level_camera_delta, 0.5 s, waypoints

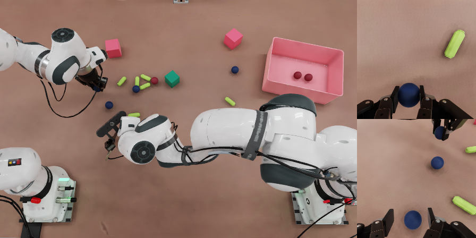R -260 965 310, -44 79 43, 70 1 72, 58. L -368 981 528, 1 100 0, 98 -1 -18, 35. Camera 1032, 0 93 36, 100 0 0

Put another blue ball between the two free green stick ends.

R500500500500500500501 L634480594499429501465
